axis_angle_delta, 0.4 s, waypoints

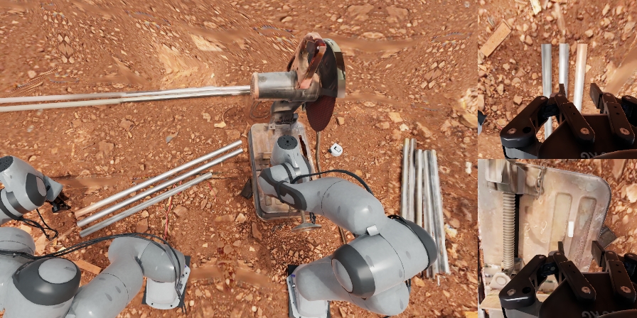R 378 -131 176, 0 -1 -100, -30 95 -1, 45. L 194 725 217, 0 0 -100, 84 54 0, 41. Camera -106 13 1249, 48 2 -87, 8 -100 2

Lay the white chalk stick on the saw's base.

right position: 0.1 0.1 0.7; rotation: 0.49 0.87 -0.02 0.6; gripper: 6.0
left position: 0.0 0.0 0.0; gripper: 4.1
